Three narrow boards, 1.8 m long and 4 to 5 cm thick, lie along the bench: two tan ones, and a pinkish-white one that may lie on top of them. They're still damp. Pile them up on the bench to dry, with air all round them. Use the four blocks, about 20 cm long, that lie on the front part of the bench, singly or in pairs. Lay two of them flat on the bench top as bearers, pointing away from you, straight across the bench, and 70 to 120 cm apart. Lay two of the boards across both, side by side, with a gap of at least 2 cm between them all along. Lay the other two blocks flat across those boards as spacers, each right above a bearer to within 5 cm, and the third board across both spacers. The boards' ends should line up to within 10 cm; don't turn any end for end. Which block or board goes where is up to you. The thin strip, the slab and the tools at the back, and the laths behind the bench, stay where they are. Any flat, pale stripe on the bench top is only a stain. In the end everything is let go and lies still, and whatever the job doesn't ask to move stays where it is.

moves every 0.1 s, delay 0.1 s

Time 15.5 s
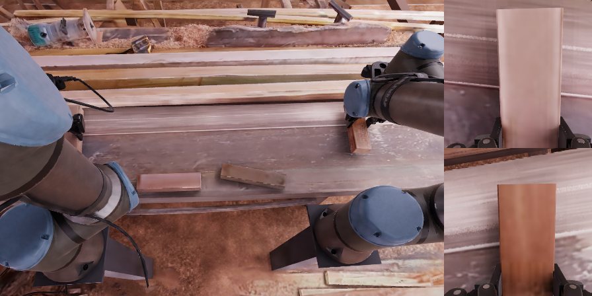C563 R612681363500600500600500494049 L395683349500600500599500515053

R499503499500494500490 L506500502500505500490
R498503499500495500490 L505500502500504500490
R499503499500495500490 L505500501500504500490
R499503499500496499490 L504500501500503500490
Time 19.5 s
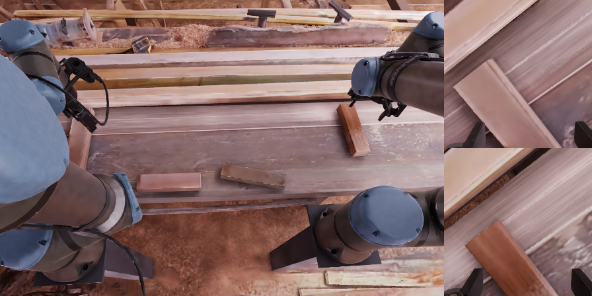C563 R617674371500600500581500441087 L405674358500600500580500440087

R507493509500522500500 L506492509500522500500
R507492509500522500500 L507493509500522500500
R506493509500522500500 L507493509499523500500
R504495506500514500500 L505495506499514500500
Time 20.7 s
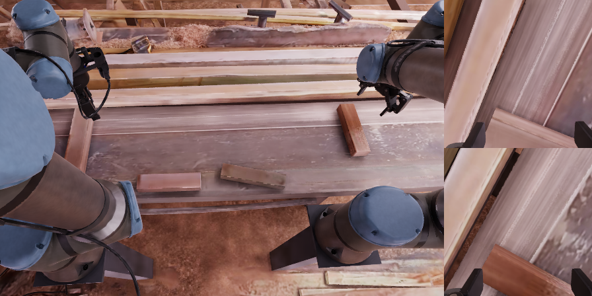C563 R620670375500600500556500417087 L417671377500600500529500404087

L542507542500526500500
L513503511500507500500
hold
hold
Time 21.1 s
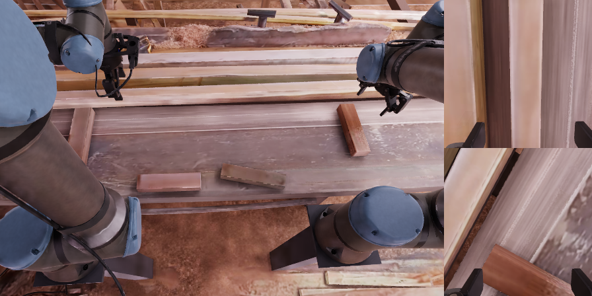C563 R620670375500600500556500417087 L428672388500600500507500400087

hold
R505499509500504500500
R518497530500516500500
R536497556500530500500
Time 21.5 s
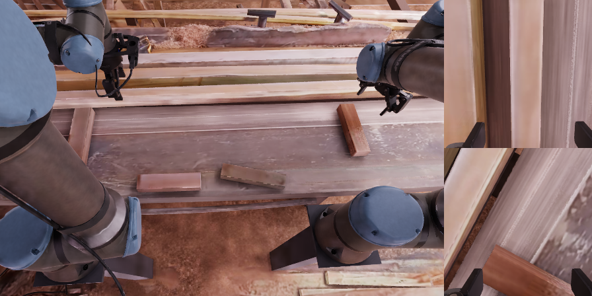C563 R620670376500600500554500416087 L428672388500600500507500400087

R550501570500539501500
R553506566500537501500
R542508546500527501500
R522505521499513500500
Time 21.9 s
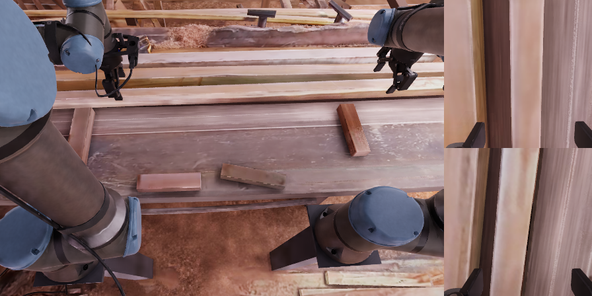C563 R637671399500600500514500401087 L428672388500600500507500400087

R506502505499504500500
hold
hold
hold
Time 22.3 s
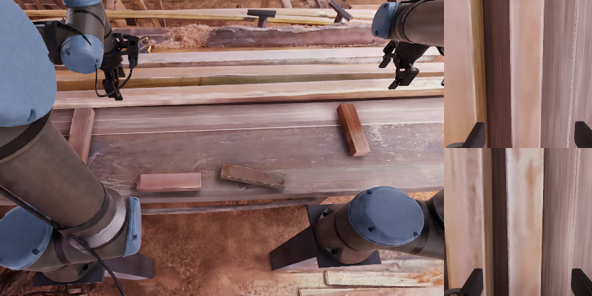C563 R640671402500600499507500400087 L428672388500600500507500400087

hold
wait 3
R500505500500500500462 L500504501500500500481
R500508500500500500461 L500508502500501500481
R500510500501500500462 L500510502500501500481
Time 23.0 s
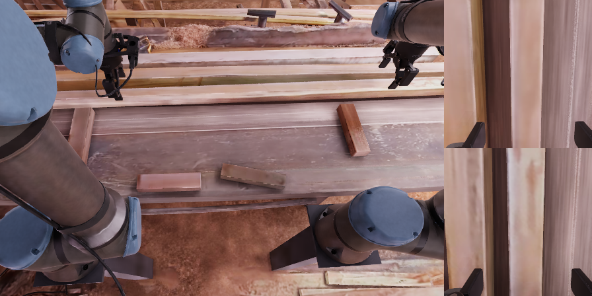C563 R640672402500600500507500400079 L428673388500600500507500400079

R500510500500500500477 L500510500
R500510499500500500491 L501509499
R500509499 L501509499
R500507500 L501508500
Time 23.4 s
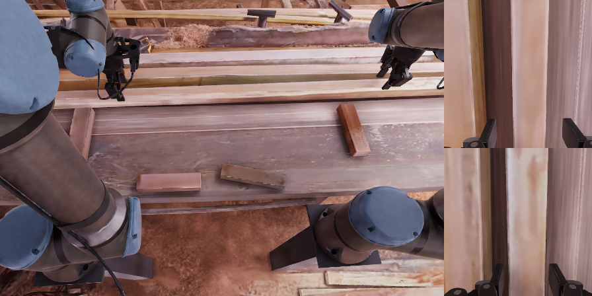C563 R640676402500600500507500400048 L428677388500600500506500400068

R500507500 L500507500
R500507500 L500506499
R500506499 L501506499
R500506499 L501506499
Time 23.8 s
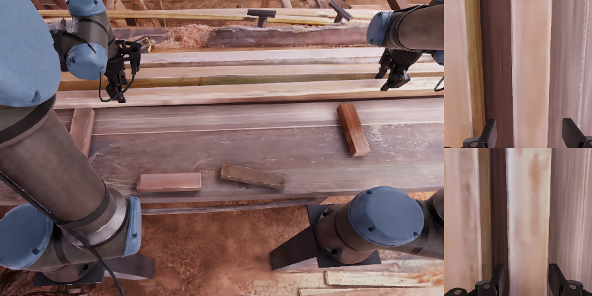C563 R640678402500600500507500400048 L428679388500600500506500400068

R500505499 L501505500
R500505499 L501504499
R500504499 L501504499
R500504499 L501504499
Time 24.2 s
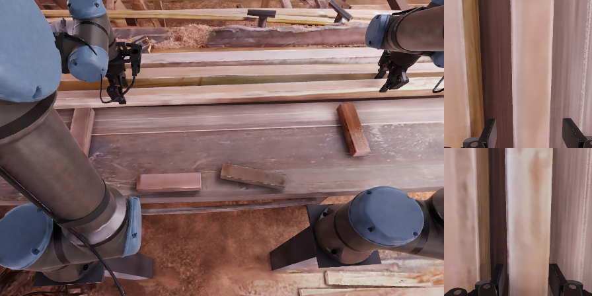C563 R640679402500600500507500400048 L428680389500600500506500400068

R500504499 L501504499
R500504499 L501504499
R500504499 L501504499
R500503500 L501503499
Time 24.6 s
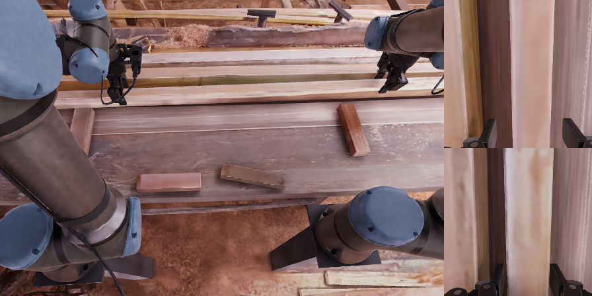C563 R640680402500600500507500400048 L428682388500600500506500400068

R500503499 L501503499
R500503499 L501503499
R500504500 L501504500
R500504500 L500503500
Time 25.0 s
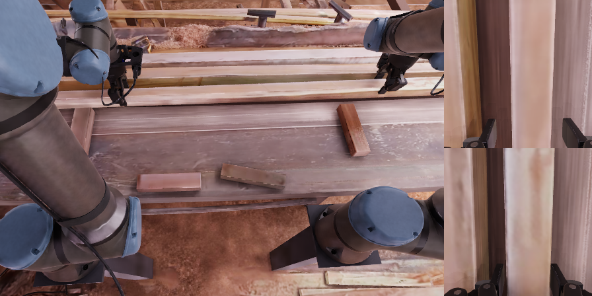C563 R640681402500600500507500400048 L428682389500600500506500400068

R500504499 L501504499
R500502499 L501502499
R500502499 L501502499
hold
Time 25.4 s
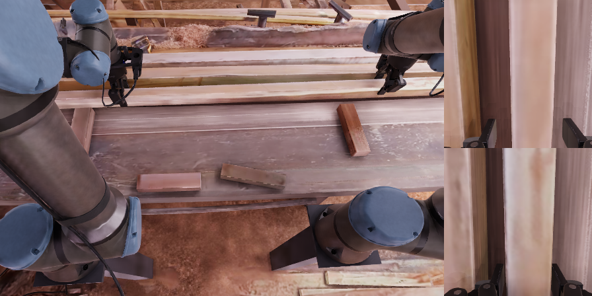C563 R640682402500600500507500400048 L428683388500600500506500400068

hold
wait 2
R500500499500500500460 L500500500500500500460
R500500500500500500460 L500500500500500500460
R500500500500500500460 L500500500500500500460
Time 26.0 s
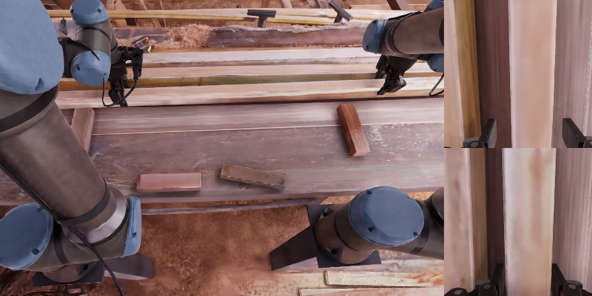C563 R640682402500600500507500400044 L428683388500600500506500400060

R500499500500500500460 L500500500500500500460
R500499500500500500460 L500500500500500500464
R500499500500500500460 L500500500500500500464
R500486499 L499487499500500500464
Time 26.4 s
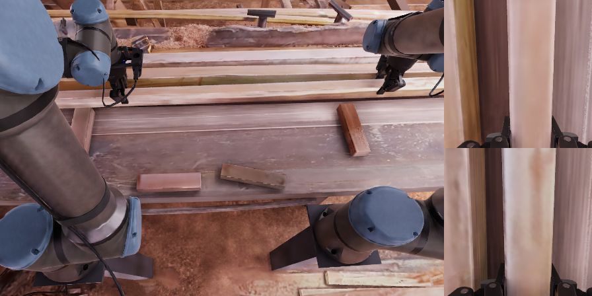C563 R640682402500600500507500400040 L428683388500600500506500400036

R499473498 L499474498
R492462489 L492462488
R486461479 L485461479
R479464468 L478464467
